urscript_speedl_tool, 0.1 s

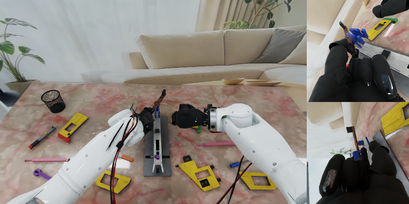R 116 557 447, -18 82 54, 96 27 -9, 15, tips 5 -143 185, 13 -157 180, -26 -133 97, -14 -131 88, 7 -125 77. L -7 560 458, 59 -1 81, -1 100 2, 32, tips -46 128 193, -37 157 187, -41 124 94, -31 126 85, -12 122 85. Camera 689, 1 73 68, 100 -1 0

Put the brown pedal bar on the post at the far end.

speedl(in_tool([0.000, 0.000, 0.000, 0.00, 0.00, 0.00]), a=5) # right
rq_move(203) # right
set_thumb([0.000, 0.000, 0.000]) # right
set_index([0.000, 0.000, 0.000]) # right
set_middle([0.000, 0.000, 0.000]) # right
set_ring([0.000, 0.000, 0.000]) # right
set_little([0.000, 0.000, 0.000]) # right
speedl(in_tool([0.002, 0.003, -0.001, 0.00, 0.00, 0.00]), a=5) # left
rq_move(218) # left
set_thumb([0.000, 0.000, 0.000]) # left
set_index([0.000, 0.000, 0.000]) # left
set_middle([0.000, 0.000, 0.000]) # left
set_ring([0.000, 0.000, 0.000]) # left
set_little([0.000, 0.000, 0.000]) # left
